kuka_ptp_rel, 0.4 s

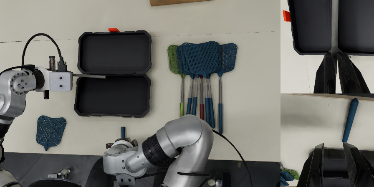R joints -96 -40 100 -49 -31 29 78, 179 -29 74, 27 3 -96, -8 100 0, 26. L joints -74 65 -48 3 -8 23 -68, 368 138 156, 33 -38 -86, -91 10 -40, 7. Camera 145 -201 864, 22 17 -96, 2 -98 -17

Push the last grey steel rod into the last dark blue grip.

R: PTP_REL {A1 -2.74, A2 8.35, A3 1.58, A4 1.62, A5 1.89, A6 6.91, A7 0.02}
R: GRIP(26.4)
L: PTP_REL {A1 0.11, A2 -0.08, A3 0.11, A4 -0.08, A5 0.09, A6 0.11, A7 0.01}
L: GRIP(0.0)
